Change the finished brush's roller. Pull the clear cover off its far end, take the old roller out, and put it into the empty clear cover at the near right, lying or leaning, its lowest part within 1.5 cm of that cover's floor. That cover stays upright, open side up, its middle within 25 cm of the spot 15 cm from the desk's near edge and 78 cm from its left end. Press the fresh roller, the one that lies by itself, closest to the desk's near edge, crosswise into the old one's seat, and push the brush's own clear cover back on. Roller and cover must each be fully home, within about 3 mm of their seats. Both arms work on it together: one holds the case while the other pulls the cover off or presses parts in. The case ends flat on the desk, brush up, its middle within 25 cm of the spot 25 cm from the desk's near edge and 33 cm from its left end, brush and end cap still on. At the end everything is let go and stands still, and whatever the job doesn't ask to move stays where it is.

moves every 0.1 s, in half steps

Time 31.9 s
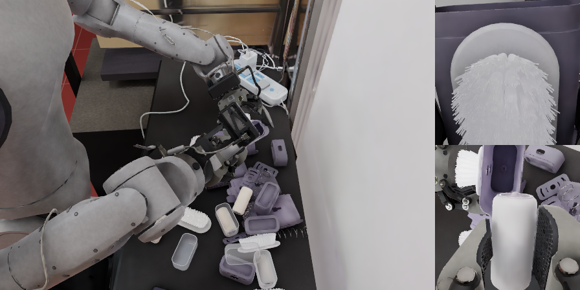C549 R509631359554542573560542432028e406631287 L521646376538524411416550478085e425612459

R449546460485490496490
R464534473490492498490
R473536471488492495490
R467544465484488490490
R463556456480486490490
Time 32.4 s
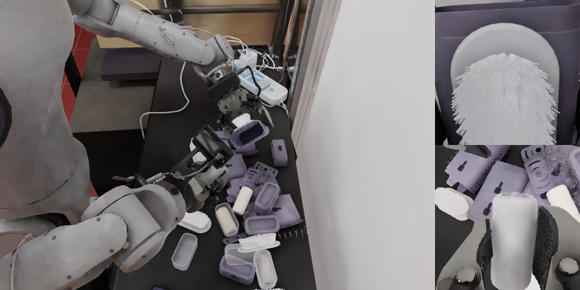C549 R500641350550547573569529434028e397626276 L521646376538524411416550478085e425612459

R475536472488492495490
R477538471485492496490
R472548465479486493490
R473546467481486494490
R473546467476486496490
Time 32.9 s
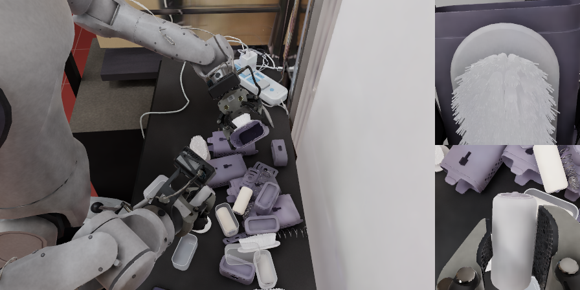C549 R494651342546555570577514438028e393621267 L521646376538524411416550478085e425612459

R472548465469484495490
R472546465465480497490
R471542472464480500490
R476536474464482500490
R479528479469482500490
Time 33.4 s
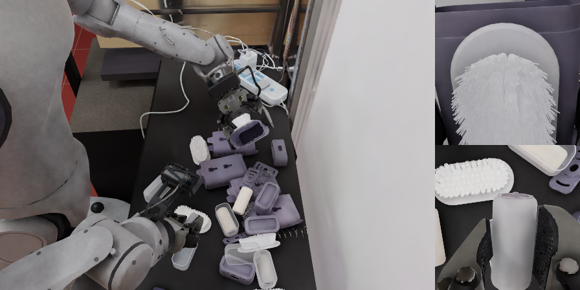C549 R488663333537574556586495449028e396618260 L521646376538524411416550478085e425612459

R488516490481488498490
R489514492484490499490
R486516489480490501490
R488514490480490501490
R491510495487492500490
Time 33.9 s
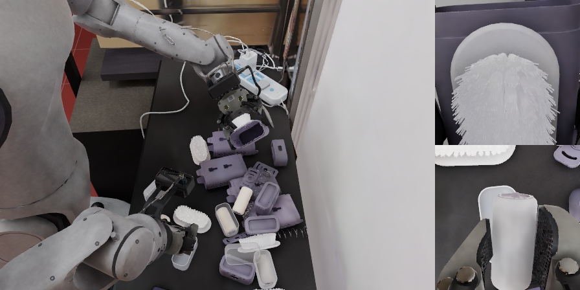C549 R485667330533583545590487458028e400618257 L521646376538524411416550478085e425612459

R494508496489492501490
R493510495487492502490
R493510495488494499490
R492512493488494499490
R491508495492494502490
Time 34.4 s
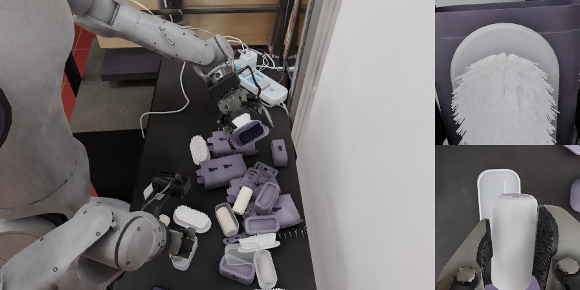C549 R484669328531587538592483465028e402618257 L521646376538524411416550478085e425612459

R496502500
hold
R497502504
R496502502
hold
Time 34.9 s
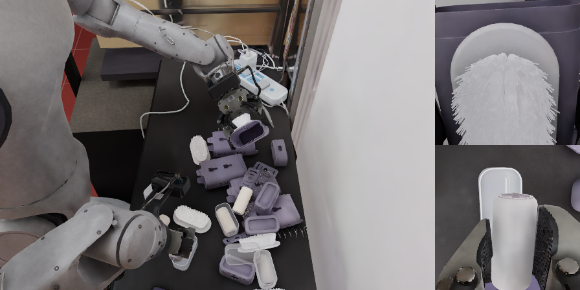C549 R484669328530587538592483466028e402619257 L521646376538524411416550478085e425612459

hold
R503516510
R505530520500502500490
R504530518
R501524511
R502524504
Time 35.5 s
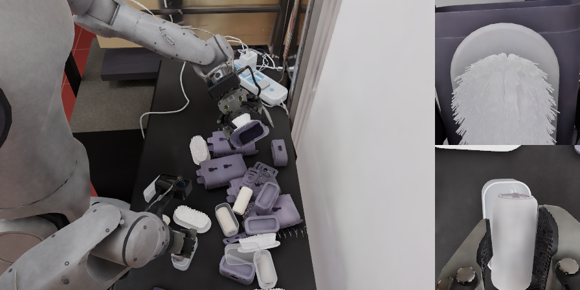C549 R484676330530588537592483466028e403620259 L521646376538524411416550478085e425612459

R501526502
R501516502502500499514
R501504502502500499511
R500500500500500500508
hold
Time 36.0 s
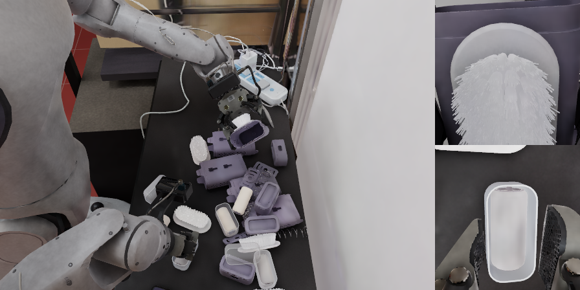C549 R484678331531587538592483465037e403620259 L521646376538524411416550478085e425612459

hold
hold
R493476508501500502509
R483452515502500504509
R468460535506498508506
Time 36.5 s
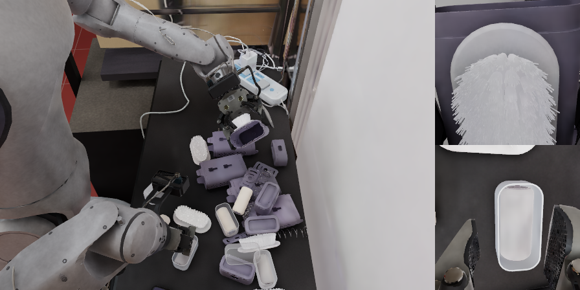C549 R482673333528588538593485466045e402620260 L521646376538524411416550478085e425612459

R459484544506498513500
R458496545506498513500
R467494538506498508500
R472496529505498506500
R476498523504498507500
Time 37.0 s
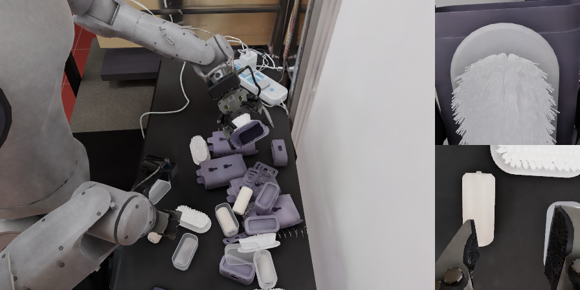C549 R473672341520589542594495467046e401622263 L521646376538524411416550478085e425612459

R480500519503500505500
R486498518504500503500
R487498515e510500493
R489498514502498504500e513498491
R487498511
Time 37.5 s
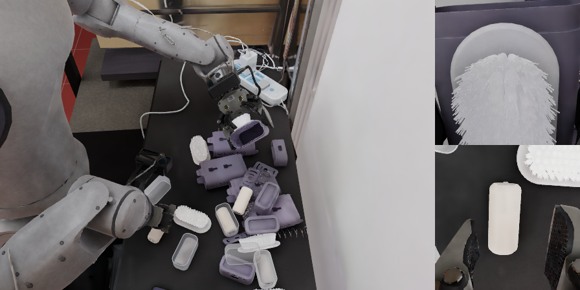C549 R469672345516588544595498468046e402622263 L521646376538524411416550478085e425612459

R489498510502500504500
R491500509
R496500506
Re506498495
Re507498492
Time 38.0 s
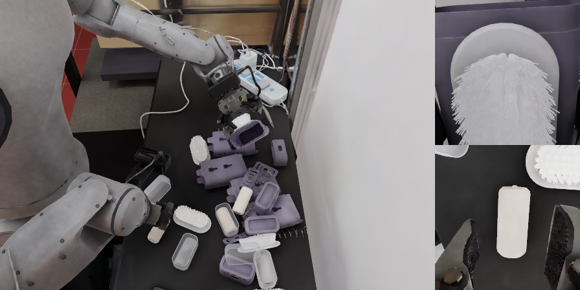C549 R468672346515588544594500467046e402623263 L521646376538524411416550478085e425612459

hold
hold
hold
R500522500
R502544499
R499552494
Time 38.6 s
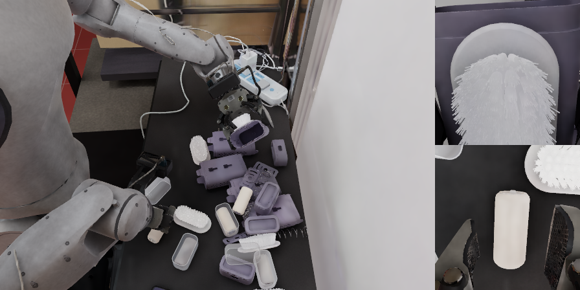C549 R469677346516588545594500467046e402622263 L521646376538524411416550478085e425612459

R498548496
R496540497
R497534499
R498518501500500500460
R498506501500500500460
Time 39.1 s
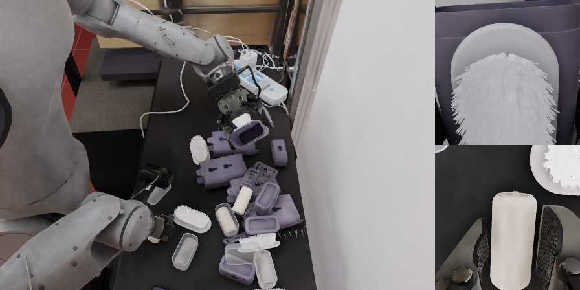C549 R468685345515588545595500467030e402622263 L521646376538524411416550478085e425612459

R501498502500500500467
R500500500500500500473
R501500502500500500473
R500500500500500500473
R503472501
R506444499
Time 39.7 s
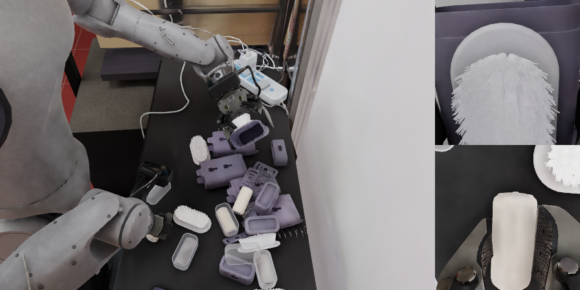C549 R468682346514589544595501468027e402622263 L521646376538524411416550478085e425612459

R520422504506504499490
R529416506513510498490
R537430508521518497490
R540448509526524498490
R537458507528526502490
